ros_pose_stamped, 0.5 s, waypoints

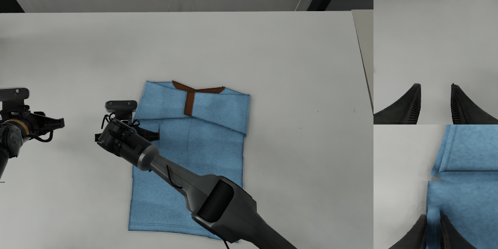R 355 136 23, 29 2 -96, 2 -100 -1, 12. L 366 357 135, 53 13 -84, 11 -99 -8, 29. Camera 86 -18 891, 33 0 -94, 0 -100 0
right_pose: {position: {x: 0.3551, y: 0.1356, z: 0.0232}, orientation: {x: -0.989, y: -0.011, z: -0.149, w: 0.007}}
right_gripper: {position: 0.0118}
left_pose: {position: {x: 0.3665, y: 0.3567, z: 0.1345}, orientation: {x: -0.957, y: -0.041, z: -0.281, w: 0.055}}
left_gripper: {position: 0.0294}

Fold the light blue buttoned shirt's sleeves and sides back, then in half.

right_pose: {position: {x: 0.3469, y: 0.1542, z: 0.0497}, orientation: {x: -0.987, y: 0.022, z: -0.152, w: 0.052}}
right_gripper: {position: 0.0000}
left_pose: {position: {x: 0.3664, y: 0.3566, z: 0.1344}, orientation: {x: -0.957, y: -0.041, z: -0.280, w: 0.055}}
left_gripper: {position: 0.0297}
